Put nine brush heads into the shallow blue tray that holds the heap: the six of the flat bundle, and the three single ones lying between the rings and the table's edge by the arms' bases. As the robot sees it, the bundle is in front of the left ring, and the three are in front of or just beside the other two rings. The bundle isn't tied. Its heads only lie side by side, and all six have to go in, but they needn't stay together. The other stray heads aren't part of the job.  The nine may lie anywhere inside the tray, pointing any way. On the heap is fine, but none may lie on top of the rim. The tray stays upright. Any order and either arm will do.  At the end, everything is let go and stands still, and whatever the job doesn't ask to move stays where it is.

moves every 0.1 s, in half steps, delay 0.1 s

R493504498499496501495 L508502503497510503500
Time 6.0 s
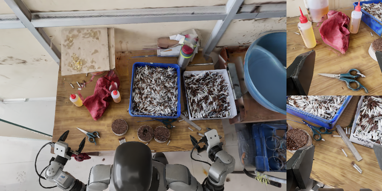C570 R563720288469561573592500538080e567714225 L425720291533526591594500465080e442730223

R487510498497492500495 L515502508491518505500
R472518496494482500492 L536510512483536511500
R462524495492476500494 L555520514474546513500e444454490
R455526493492472500492 L575534512468550516494e447450487
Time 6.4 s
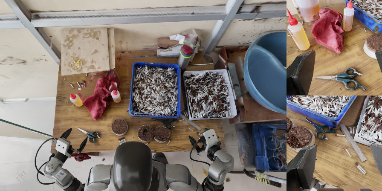C570 R560722287464562570590502544072e567714224 L430721293544533583588501453080e438728224

R453526494492472500494e507484493 L590540508469550513494
R452524493493470498492e509482495 L598538504473550515494
R449522493493470501494 L596540497474550519500
R451522492494470503492 L587536493481552524500e455462531
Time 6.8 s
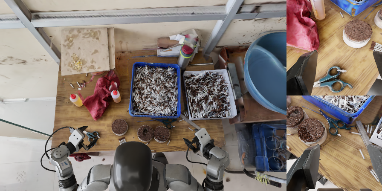C570 R553726286454566559582505557063e568712223 L446729294562552559570498428073e429720224

R451524489494470503494 L579534491485554525500e455458540
R452524487494470503492 L568526491489558524500
R454524483493470501495 L568522491494560520500
R457524480493470501492e507486499 L557520490495558518494
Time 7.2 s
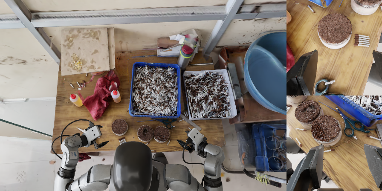C570 R545730284443567548571510570053e568712224 L460735292567567531542500409073e421713232

R457524478496472501494e507486496 L548520490497556520494
R455524476497472503492 L538518491499556520495
R451522477500472506495 L534518490501556518500
R453522476501474504492 L529518489500556517500
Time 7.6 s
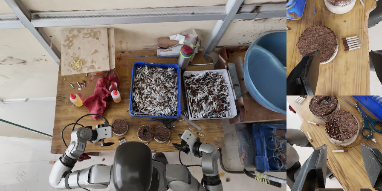C570 R539735280435567536559514580044e569710223 L470737290566575506507502400066e417708244

R453524473503474503494 L523518489500556517500e498472568
R450522473506476503492 L517518492500556517495e505478567
R448522475507476502494 L514518489498556518495
R448522475510478502492e496496490 L513518490500556517495
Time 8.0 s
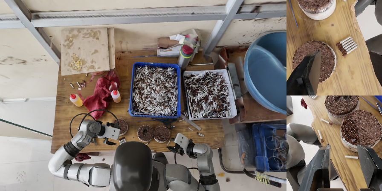C570 R532739276430566527547514587034e568711223 L475740287557581486472503404063e417704256

R448522475511480503494e496494490 L510518493501554518500
R448520475511480503492 L504518496505554520500e521498554
R448518480513482505494 L503516500508554517500e521492552
R450522479513484505500 L501520499508556517500
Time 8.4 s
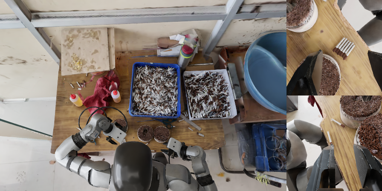C570 R525744272427564523538510592025e567711221 L477743285541586470441500419060e421706266

R450524479513484505500 L503522500509556516500
R458526482510488505500 L498524507514550515500
R464526485508490503500 L498526510515546510500
R472520491506494503500 L497528511515530505500
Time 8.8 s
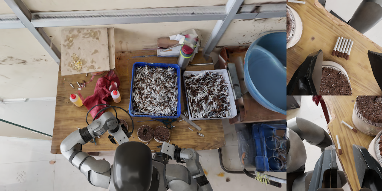C570 R518749269424562521531505595023e565713220 L477747283522590463418497442060e425706273

R478516494504496504500 L497528514516518502500
R485506495 L498516516513506499500e497484506
R489498497 L501504516510502499500e498482507
R490494498 L501496510
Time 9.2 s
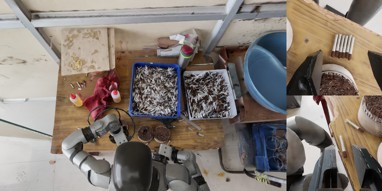C570 R516752269424561521530504595023e563714219 L476752283516593467413498452060e426707274

R490494498 L505494506
R492494500 L504492507
R492492500 L504492507
R492492500 L503492509
R492492500 L503492509
R492492500 L503492509
R492492500 L504492510
R493492498 L504492510
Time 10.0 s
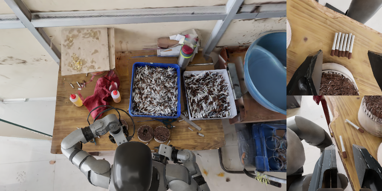C570 R516752269424561521529504596023e563714220 L476753283516593467412498452060e426705274

R493494498 L503492509
R496496498 L504492507
R496498498 L504492507
R496498498 L503492509
R496498498 L504492507
L504492507
L503492509
L503492509
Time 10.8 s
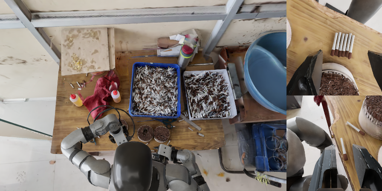C570 R515752269423560521529504596023e563714220 L476753283516593467412498452060e426705274

L503492509
L503492509
L503492509
L504494507
L503496506
L503498503
hold
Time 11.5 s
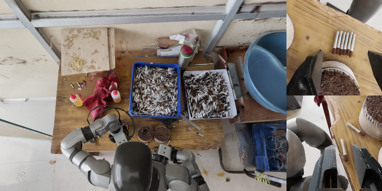C570 R515752269423560521529504596023e563714220 L476752284516593468413499452060e426705274

L501500499500502500488
R499502501 L502502496500504500488
R497502500 L502504493500506500493
R497504500 L503504492500506500500e500480508
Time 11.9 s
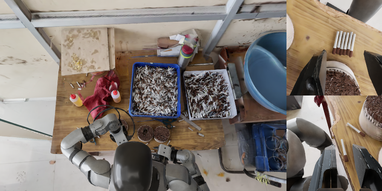C570 R515752269422560521529504596023e563715220 L476752284516593468412499452049e426705275

R499506501 L502506490500506500500e500476508
R499506501 L500508486499506501500
R501508501 L503512480494506500500
R501508501 L502508487
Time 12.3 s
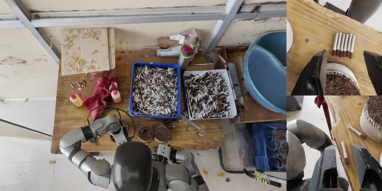C570 R514752269422559521528504596023e563715220 L476753283515594468411499454048e426702276

R501508501 L502508490500506500500e501486507
R501508501 L502510490500506500500e501484507
R501510501 L500510489499506501500
R501508501 L500512483496504501500
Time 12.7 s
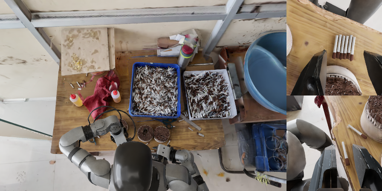C570 R513752269422559521529504596023e563715220 L476754282515594469410500457048e426700276

R501508501 L502510490
R501508501 L502510493500504500500
R501508501 L500512494
R501508501 L500512494501504501500e503492506
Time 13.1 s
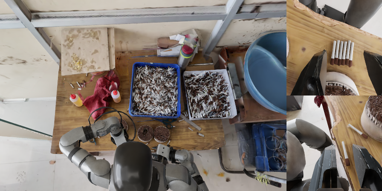C570 R513753269422559521529504596023e562716220 L477755280515593467409499458048e426700276

R504510502 L500514494e504490507
R504512502 L499514496
R504512502 L497514494
R501514501 L499512499
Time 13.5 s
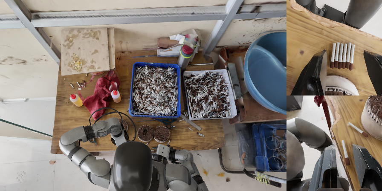C570 R513754269422559521529504596023e562716220 L477756280514593467409499459048e426699277

R501514501 L499514499
R503514500 L499514499
R503514500 L499514499
R503514500 L500514500
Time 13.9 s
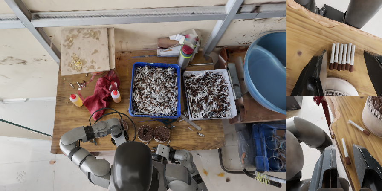C570 R513756269422559521529504596023e562717220 L477758280514593467409499459048e426700277

R500500500500500500500 L500500500
R500500500 L500500500
L499500499
hold
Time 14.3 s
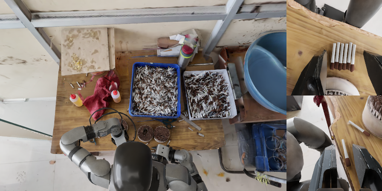C570 R513756269422558521529504596023e562717220 L477758280514593467409500459048e427700277

hold
R501506501
R501508501
R503508500501500499495 L500502500500500500495
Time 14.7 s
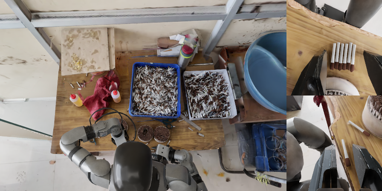C570 R512756269422558521529504596023e562717221 L477758280514593467409500459048e427700277

R503508497500500500495 L500502500501500499495
R503506497500500500495 L500502500500500500495
R503506497499500499495 L500502500500500500495
R503506497497500497495 L499502499500502500495
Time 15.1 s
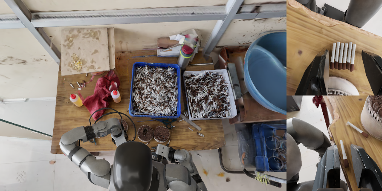C570 R512756270421557522529503596017e561717221 L477758280514594468409500459042e426700277

R503506497497500497495 L499502499500502500495
R502506496497500497495 L499502499500502500495
R503506494499500499495 L500502500500500500495
R503506494499498499495 L500502500500500500495
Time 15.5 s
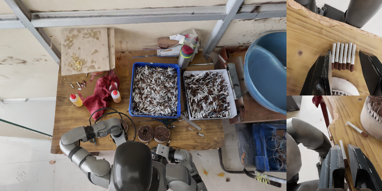C570 R512756270421558522529503596010e561717221 L477758280514593468409500459035e426700277

R502506496497498500495 L499502499500500500495
R503506497496500498495 L500502500500500500495
R503506497 L500502500500500500495
R503506497 L500502500500500500495
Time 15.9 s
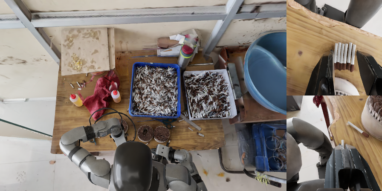C570 R512756269421558522528503596003e561717221 L477758280514593468409500459029e426700277

R503506497 L500502500500500500495
R503506497499500499508 L500502500500500500495
R504506496 L500502500500500500495
R503506497 L499502499500500500495
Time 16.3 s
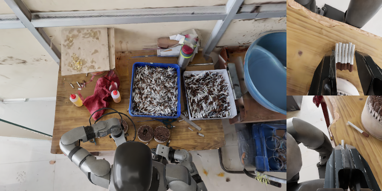C570 R512756269421558522529503596003e561717221 L477758280514593467409500459025e426700277

R503506497 L500502500500500500508
R508488500 L503480500497496500500
R511468503497500500500 L507460502497490500500
R521440522500498503500 L524432511490472495500
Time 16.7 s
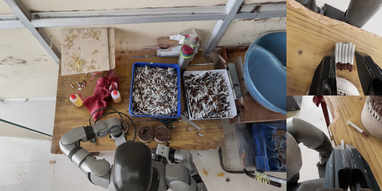C570 R513755269422558522529503596003e562717221 L477757280514594468409500458025e426699277

R527424538503498506500 L540420520483458491500
R534424559505500506500 L549424534479446487500
R538428569504502504500 L553432544478442485500
R539440579506506503500 L552438561481440482500
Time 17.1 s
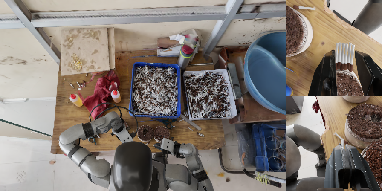C570 R517743277420556522527502596003e566716226 L483745285527590465422499438025e427696279

R539448585504510504500 L552438572484440480500
R537460592503514503500 L549442586489440477500
R536466596504516502500 L545442597492442477500
R533476599503520500500 L544450607495444480500
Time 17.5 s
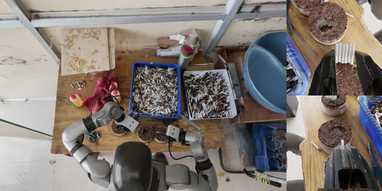C570 R522734291419553527530498595003e569717239 L492736297547583469447499415025e431695283

R531482603504522499500 L542458612498444480500
R528492605503524497500 L544474610498442480500
R530500607504526493500 L542484612499440479500
R532512610505530490500 L547498605498442477500
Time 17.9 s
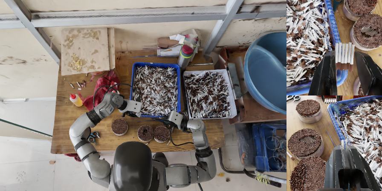C570 R524731308422551536540496592003e569718252 L500732316563576485478500403025e437696288

R529520610505530487500 L544508602499440476500
R527526596502528487500 L539516585498448477500
R525528584502526487500 L533516573502454479500
R518524560502520490500 L524510552502468482500
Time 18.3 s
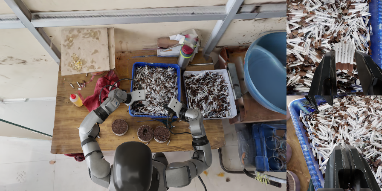C570 R527735324432555548552492585003e566718262 L507736332572569506510499401025e444702290

R516516546503516494500 L515506536503478483500
R512504527504510496500 L509494521505490487500
R508494520506506497500 L510484510506498492500
R507486516506504497500 L508480506504500496500
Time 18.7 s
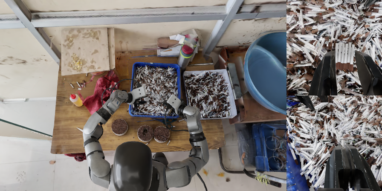C570 R528740329437558552559492581003e564719265 L508740338575564516523498403025e447706290

R505484514507502499500 L508482503
R507484513506502500500 L508482503
R507484513506502500500 L510482502503502494500
R507484513506502500500 L510482502503502494500
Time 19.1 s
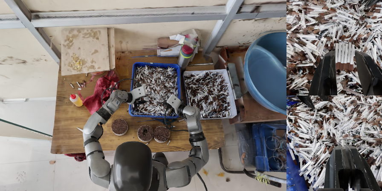C570 R528740330437558552559491580003e564719265 L508740338575564517523498403025e447706290

R507484513506502500500 L510480502503502494500
R507482513507502499500 L510482502
R507484513507502499500 L510482502
R507484513506502500500 L508482503
R507482513506502500500 L510482502
R507484513 L510482502
R507484513506502500500 L508482500
R507484513506502500500 L508482500
R507484513506502500500 L507482502
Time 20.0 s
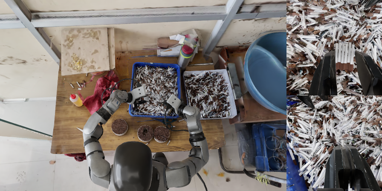C570 R528740330437558552559491580003e564719265 L508740338575564517523499403025e447706290

R507482513507502499500 L507482502
R507482513507502499500 L507482502
R505486511 L507482502
R505486511 L507482502
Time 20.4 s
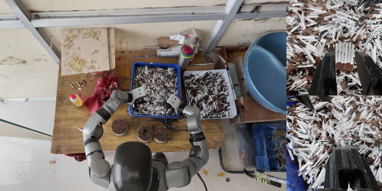C570 R528740330437558552559491580003e564719265 L508740338575564517523498403025e447706290

R505486511 L507482502
R505486509 L507484502
R505488509 L507482502
R505488509 L506486503
R505488509 L506486503
R505486509 L506486503
R505488509503502500514 L506488503501502499514
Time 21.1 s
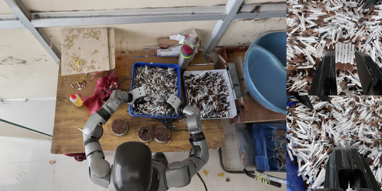C570 R528740330438558553559490580003e564719265 L509739338576563517523498403025e447706290

R504490507503502500514 L504488504501502499514
R504490507501502499509 L504488504503500497509
R504492507 L506488503
R504492507 L507488502
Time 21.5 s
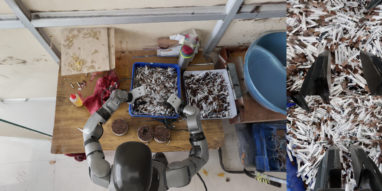C570 R528739331438558553559490580016e564719266 L509739339576563517523498403038e447706290

R504492504 L504488502
R504494504 L504488502
R506480495504498502505 L503474494
R509464483504496502505 L497460489500502497500
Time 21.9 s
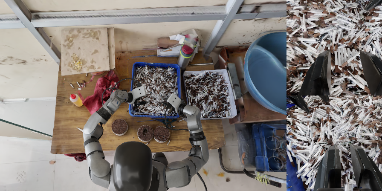C570 R528739331438558553559490580017e564719265 L509739338576563517523499403038e446706290

R514456454508500509507 L497452465500504489494
R515454431511504517505 L500452445502506482494
R512460417512506516507 L499462424502506476493
R511462421514508509505 L505472412502508473500
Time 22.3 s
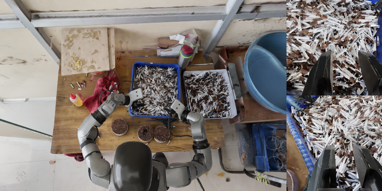C570 R531735321435554554560492580025e567719256 L507734332579559516523496403033e440706286

R507474417508512500507 L501478405504508475495
R508486413504514496505 L503480401505508476500
R507496411500516492508 L501482397508506476495e455534427
R507506411496518490506 L503486393506506478500e460532420
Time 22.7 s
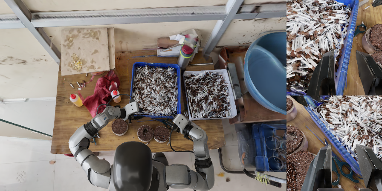C570 R532733305439552560566491575034e567720239 L505735315586549514520492402027e430712276

R503512425495518491507 L499490397508504482494
R505514438495518494505 L494496401510502488500
R506518448493518496507 L494502401509498489494
R507522452492518497505 L493508405509494495500
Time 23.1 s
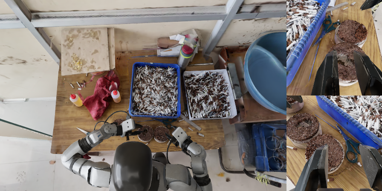C570 R533736291448557564574492567042e562717222 L503736296590542513519489402020e423715260

R500532442489520503500 L494522415507486502500
R493536435491524508500 L495532422507480507500
R493544440494522508500 L507542446504480510500
R494548453496518507500 L515548466501480513500
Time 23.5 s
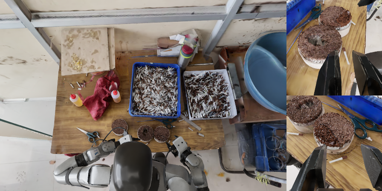C570 R534742281458562566583497556046e559706209 L501742283587544524530492405018e420714247

R494546470497510506500 L520542486500486511500
R491540479498506504500 L516536488495492510500
R492524488 L510522488497498506500
R493514490e501492499 L506514486
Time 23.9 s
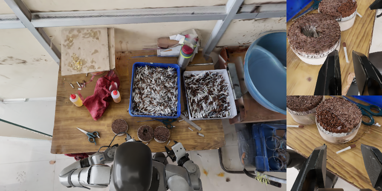C570 R533748277461560570587499550046e552705204 L503748282581548533540496408018e423719244

R496506490e507490499 L505506485
R496506490 L505502485
R496504490496500504500 L505502485
R496506490496500504500 L505500485
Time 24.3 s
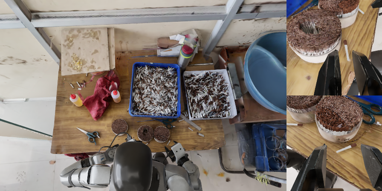C570 R533749277461560570587498550046e553705205 L503750282580549534540496409018e423720244

R496504490 L505500485
R497504491 L505500485
R496504493 L506500486
R497504491 L506500486
